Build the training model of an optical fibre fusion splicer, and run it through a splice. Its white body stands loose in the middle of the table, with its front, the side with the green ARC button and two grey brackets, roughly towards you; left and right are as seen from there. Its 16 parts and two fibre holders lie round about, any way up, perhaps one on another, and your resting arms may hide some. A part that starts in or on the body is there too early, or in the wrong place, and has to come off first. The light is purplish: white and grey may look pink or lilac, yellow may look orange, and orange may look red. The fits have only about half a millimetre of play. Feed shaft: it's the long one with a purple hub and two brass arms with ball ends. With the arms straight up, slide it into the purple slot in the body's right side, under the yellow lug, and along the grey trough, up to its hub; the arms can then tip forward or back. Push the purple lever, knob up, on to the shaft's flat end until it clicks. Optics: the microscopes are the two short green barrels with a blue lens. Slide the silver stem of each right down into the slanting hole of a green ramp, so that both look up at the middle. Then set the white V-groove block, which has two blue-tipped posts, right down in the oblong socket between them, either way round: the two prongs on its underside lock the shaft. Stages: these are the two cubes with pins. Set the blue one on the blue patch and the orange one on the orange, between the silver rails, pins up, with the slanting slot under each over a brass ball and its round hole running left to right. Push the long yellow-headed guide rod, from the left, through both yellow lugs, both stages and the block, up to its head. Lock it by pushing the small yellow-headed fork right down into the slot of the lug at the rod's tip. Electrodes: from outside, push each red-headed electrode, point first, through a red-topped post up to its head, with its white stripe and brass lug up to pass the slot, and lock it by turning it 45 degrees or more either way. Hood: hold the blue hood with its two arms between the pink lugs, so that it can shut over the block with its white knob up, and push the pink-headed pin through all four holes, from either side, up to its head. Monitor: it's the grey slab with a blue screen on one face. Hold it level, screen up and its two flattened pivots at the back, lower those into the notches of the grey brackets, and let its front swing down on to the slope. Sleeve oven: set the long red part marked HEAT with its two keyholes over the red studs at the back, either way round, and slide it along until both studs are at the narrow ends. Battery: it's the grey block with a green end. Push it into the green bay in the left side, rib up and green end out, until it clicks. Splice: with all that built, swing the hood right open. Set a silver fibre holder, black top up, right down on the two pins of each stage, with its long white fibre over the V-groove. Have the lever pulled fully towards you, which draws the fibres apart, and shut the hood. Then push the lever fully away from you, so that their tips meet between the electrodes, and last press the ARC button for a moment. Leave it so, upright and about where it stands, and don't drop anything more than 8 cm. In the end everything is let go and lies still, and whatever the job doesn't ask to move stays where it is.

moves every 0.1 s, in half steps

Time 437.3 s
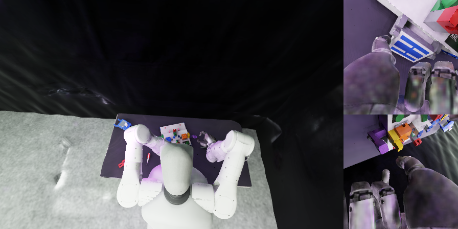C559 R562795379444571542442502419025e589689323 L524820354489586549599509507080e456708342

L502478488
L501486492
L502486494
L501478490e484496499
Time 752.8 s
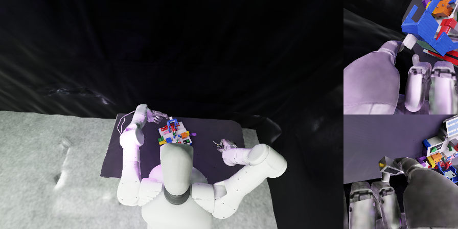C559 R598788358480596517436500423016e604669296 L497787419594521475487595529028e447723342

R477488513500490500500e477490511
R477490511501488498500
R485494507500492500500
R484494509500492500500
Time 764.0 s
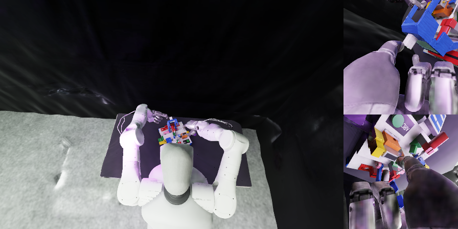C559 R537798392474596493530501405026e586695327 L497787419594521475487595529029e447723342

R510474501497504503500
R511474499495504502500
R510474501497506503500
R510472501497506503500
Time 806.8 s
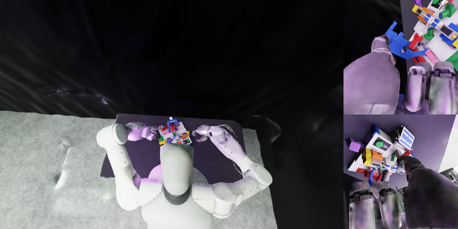C559 R554783372475597491533500405027e627738291 L488786391594533512465592518083e432685329

L505484504514518509500
L508478507520526511500
L506484506511516506500
L505486504512516508500
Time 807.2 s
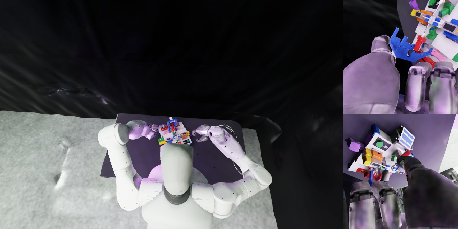C559 R554783372475597491533500405027e627738291 L489783392592539502463587533083e434683329

L509480505520526511500
L512478508521528512500e507492498
L510480508521528513500e505494498
L508480509521528512500
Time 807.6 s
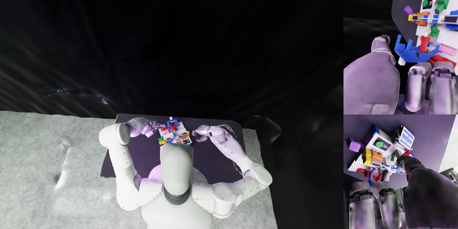C559 R554783372475597491533500405027e627738291 L491778394587548490465576554083e437681328

L510482508521528512500
L510484508521528512500
L510484508521528512500
L510486508521528513500
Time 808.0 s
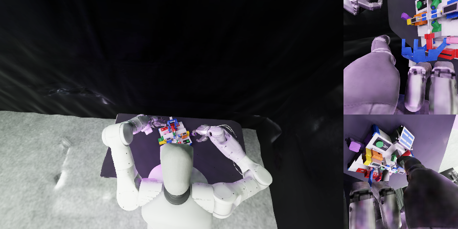C559 R554783372475597491533500405027e627738291 L494775395579558480472563573083e441679328

L510486508521528513500
L510486508521528513500
L510486508521528513500
L510488508521528512500e506498500
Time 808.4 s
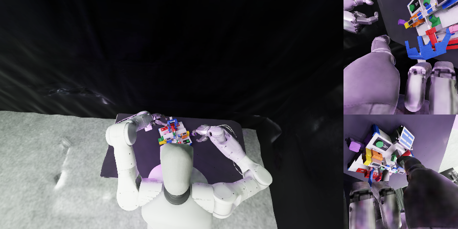C559 R554783372475597491533500405027e627738291 L495772397569568475482550585083e445678328

L508490507521528512500e504500501
L508490507521528513500
L510490508521528513500
L510492508521528513500
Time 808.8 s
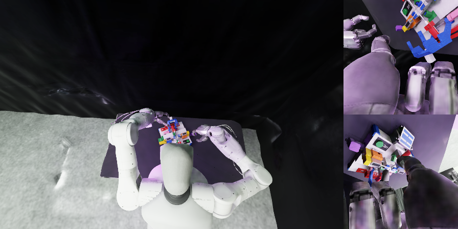C559 R554783372475597491533500405027e627738291 L497770398556578473498534594083e448677328

L508494507521528513500
L510494508521528513500e497502501
L510494508521528513500e491504501
L508494509521526513500
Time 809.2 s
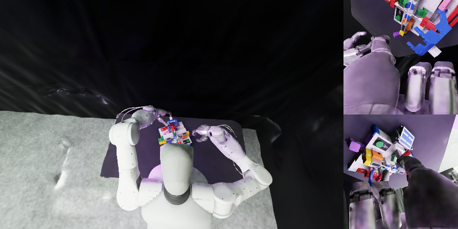C559 R554783372475597491533500405027e627738291 L500769400540589477518517597083e449677328

L510496508521528513500
L511496506520528515500
L509498505520528515500e493504502
L508498507521528513500e484508505
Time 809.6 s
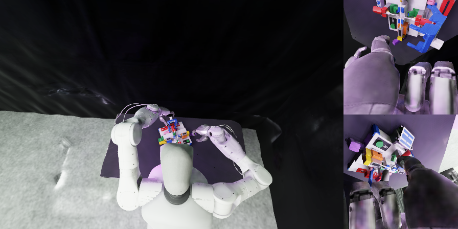C559 R554783372475597491533500405027e627738291 L502768401525596484538505592083e451677329

L507498511521526513500
L510500508520528515500
L511502506520528515500e501504503
L508506507520526515500e494508504
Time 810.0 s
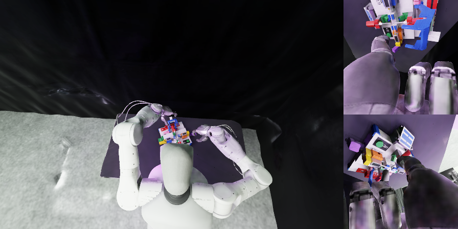C559 R554783372475597491533500405027e627738291 L503768403511599496557497582084e453678329

L508506509520526515500
L510508508521526518500
L510508508521526518500
L508510507519524517500e496510507
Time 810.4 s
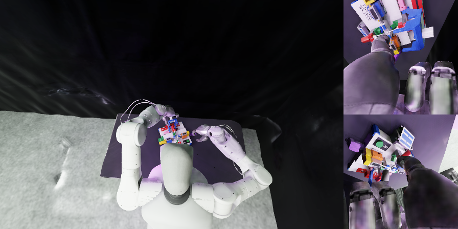C559 R554783372475597491533500405027e627738291 L505770404500600509571493570084e457678329

L508510507516522514500e487512508
L504506506512514508500
L505506504509514510500
L504508506511514510500
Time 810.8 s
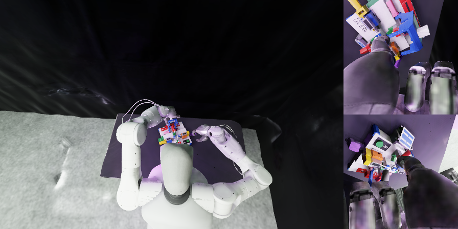C559 R554783372475597491533500405027e627738291 L506772405493598521581494558084e456680330

L505510504511514510500e492508506
L505508504509512510500e483510507
L502506505508508507500
L503506503506508506500
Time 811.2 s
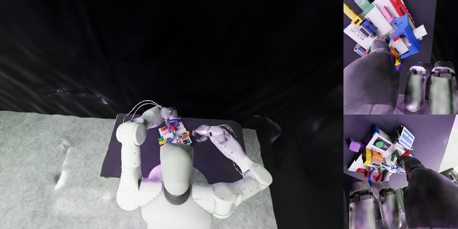C559 R554783372475597491533500405027e627738291 L507774406488595528586496551084e456681331

L504506501508510507500
L503506503508512507500e492508504
L505506504508510507500e487510506
L501504503505504504500
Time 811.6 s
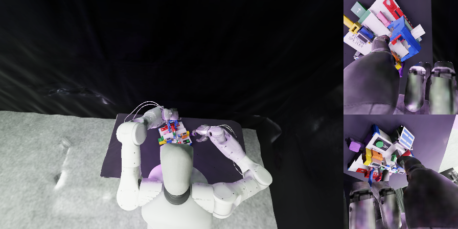C559 R554783372475597491533500405027e627738291 L508775407486593535590497544084e456682332

L501502503505506504500
L502504505506510506500
L505506504508510507500e494508504
L503508503508510507500e487510506
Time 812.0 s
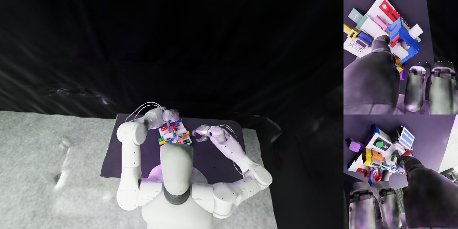C559 R554783372475597491533500405027e627738291 L509776407484590540593499538084e456683332

L503506503508510507500
L501502503505504504500
hold
hold
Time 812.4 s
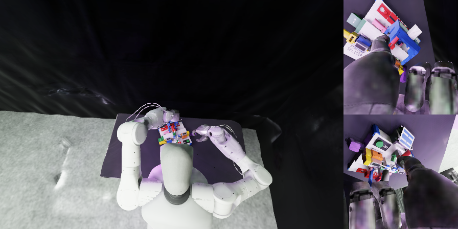C559 R554783372475597491533500405027e627738291 L509777408483588544594501534084e456684333

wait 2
L499508504
L497516508
L497516508
L497514508e483520511
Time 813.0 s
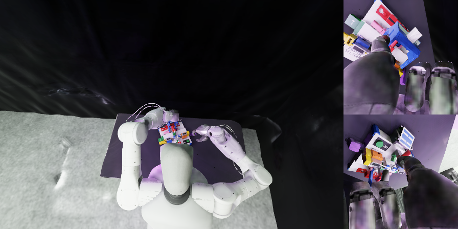C559 R554783372475597491533500405027e627738291 L508779409483588544594501535084e456686334

L497514508e479522512
L496512507
L496510505
L499508502
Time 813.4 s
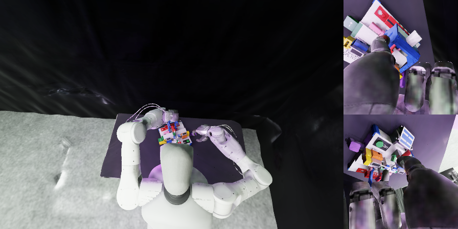C559 R554783372475597491533500405027e627738291 L507782411483588544594501535084e454689336

L499508502
L499508504
L499508504e487514506
L499508502e485514506
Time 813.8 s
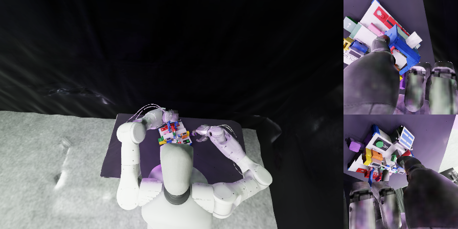C559 R554783372475597491533500405027e627738291 L507783411483588544594501535084e453691337

L497508503
L499506504
L499506502
L499508502
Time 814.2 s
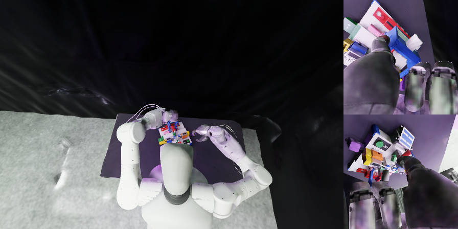C559 R554783372475597491533500405027e627738291 L507785412483588544594501535084e452692337

L499506502
L499506502
L499508504e492514506
L499508504e490514505
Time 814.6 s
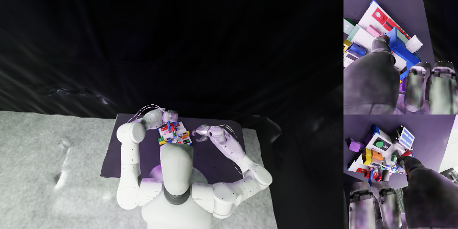C559 R554783372475597491533500405027e627738291 L507786413483588544594501535084e451694338

L499506502
L500504500498502499481
L500502500498502499481
L500500500500500500494
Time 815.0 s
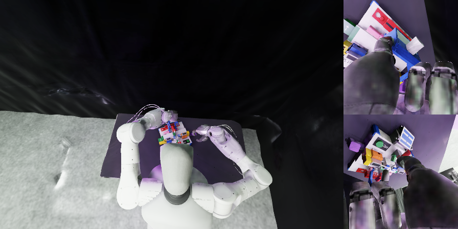C559 R554783372475597491533500405027e627738291 L506787413484589543594501534070e451695338

hold
hold
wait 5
L504498489502500501500
L508498477506500502500
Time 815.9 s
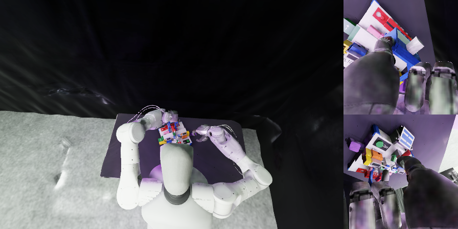C559 R554783372475597491533500405027e627738291 L507787412483588544594501534070e451694338

L511496474506500502500
L511496474504500501500
L508498475504500501500
L508500475506500502500
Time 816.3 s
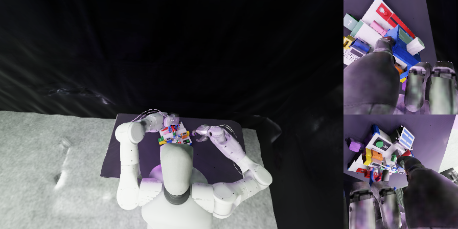C559 R554783372475597491533500405027e627738291 L509786406482586548594501535070e451690336

L511502474
L512502472504502501500e491496497
L512502472506502502500e490498499
L508504475504500501500
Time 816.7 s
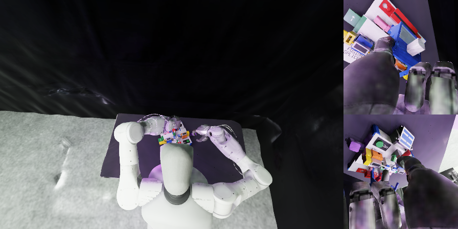C559 R554783372475597491533500405027e627738291 L511787401480583552594501534070e450689335

L508506475504500501500
L511508474506500502500
L511510474
L509510473504500501500
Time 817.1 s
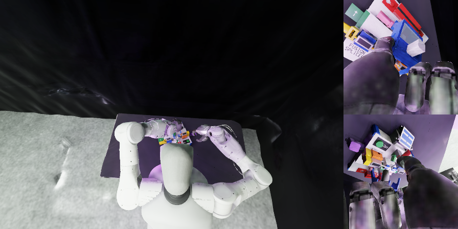C559 R554783372475597491533500405027e627738291 L513788396479581555594500534070e451688335

L508510475504500501500
L510512476504500501500e496510505
L508514475506500502500e496512507
L508516475504500501500
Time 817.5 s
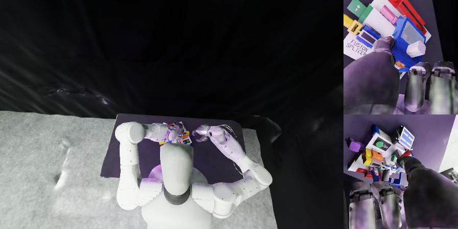C559 R554783372475597491533500405027e627738291 L515790391478578559594500534070e451689336

L508516475504500501500
L508516477504500501500
L506516481503500503500
L506518481503500503500e495520509
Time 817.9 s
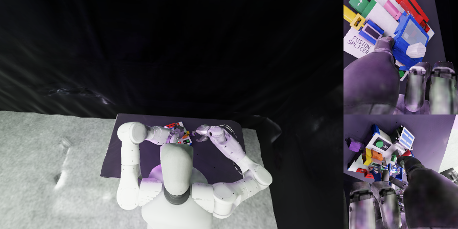C559 R554783372475597491533500405027e627738291 L516793387477575562594501534070e453690336

L506518481504500501500e490526511
L503516484
L505514487502500501500
L505514487
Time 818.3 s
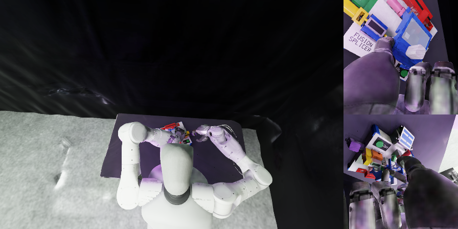C559 R554783372475597491533500405027e627738291 L517797384476573564594500534070e453694338

L504512489502500501500e489522507
L503512491e484526509
L501512490502500501500
L503510492
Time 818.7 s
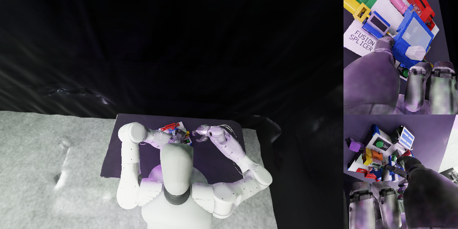C559 R554783372475597491533500405027e627738291 L518799382476571566594500534070e451698339

L503510492
L502508494e485520506
L502506494500500500500e481524506
L500508494
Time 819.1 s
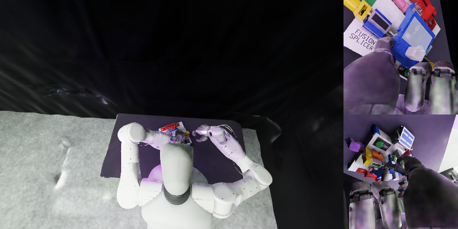C559 R554783372475597491533500405027e627738291 L518800381475571566594501534070e450701340

L500508494500500500500
L502508494
L503508492501500503500e490522505
L502506494e486524504
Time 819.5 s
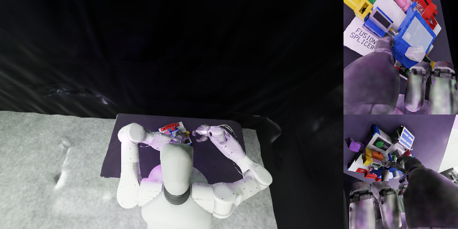C559 R554783372475597491533500405027e627738291 L519801381475569567594501534070e449704341

L499508496
L500508494
L500508494
L501510492502500501500e490522503
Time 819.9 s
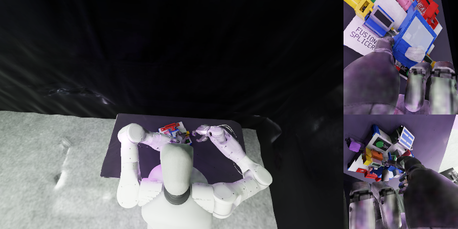C559 R554783372475597491533500405027e627738291 L519802380475569568594501534069e448706341

L503510492e490524503
L500508494
L499504496
L501502498
L501502498
L499504496
L499504496
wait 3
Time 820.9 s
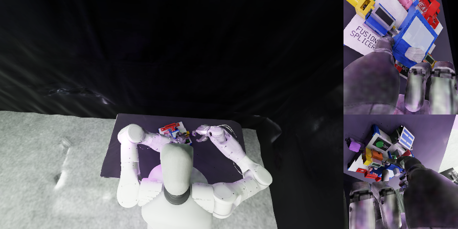C559 R554783372475597491533500405027e627738291 L519803379475568569594501534069e447708341

L501502498498500499517
L501502498498500499517
L500500500500500500506
hold
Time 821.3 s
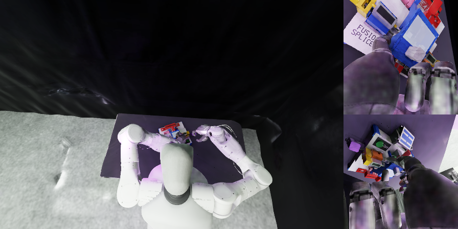C559 R554783372475597491533500405027e627738291 L519804379475569568594501534080e447708341

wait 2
L502490494
L505482485
L503488491
L503488491
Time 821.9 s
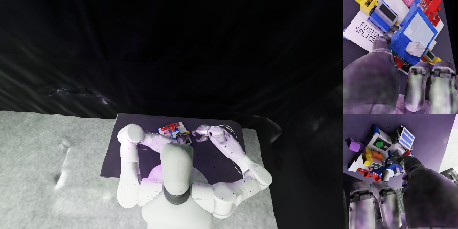C559 R554783372475597491533500405027e627738291 L520801376475569568594501534080e447707341

L505482485e487508500
L508480484e485510499
L506484483
L503492491
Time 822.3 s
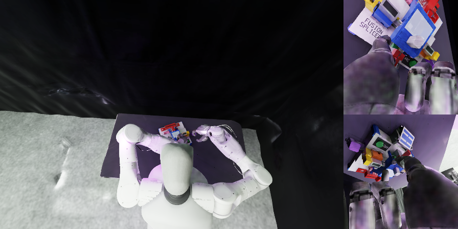C559 R554783372475597491533500405027e627738291 L521798373475569568594501534080e445708341

hold
hold
hold
L492490504
L486480504
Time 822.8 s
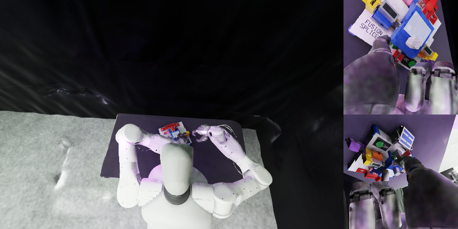C559 R554783372475597491533500405027e627738291 L521797373475569568594501534080e444707341

L486478504
L486478504
L484476505
L484476505e475492492
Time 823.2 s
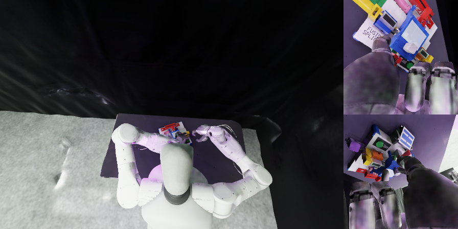C559 R554783372475597491533500405027e627738291 L517792374475569568594501534080e440703339

L488480504e479494493
L484484505
L479486506
L477486505
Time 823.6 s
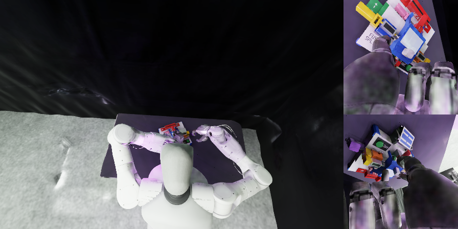C559 R554783372475597491533500405027e627738291 L513787375475569568594501534080e435700337

L477486505
L477486507
L478484507
L482486504
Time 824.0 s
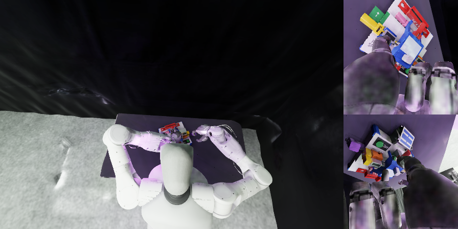C559 R554783372475597491533500405027e627738291 L508784377475569568594501534080e430698334

L479496506e495480490
L477502507e495480490
L477502507
L474502508
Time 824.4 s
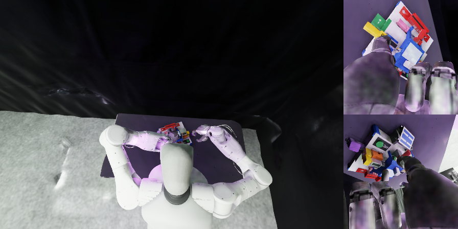C559 R554783372475597491533500405027e627738291 L503784378475569568594501534080e428695332

L475502506
L477502505
L479504506e501482492
L487502502e510478495
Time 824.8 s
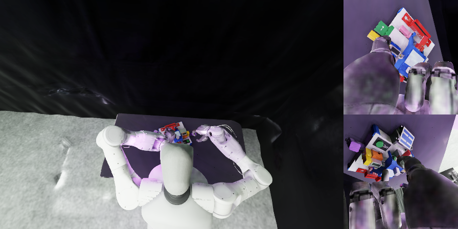C559 R554783372475597491533500405027e627738291 L498785379475569568594501534080e426693330

L493504502
L490510503
L490512503
L490512503
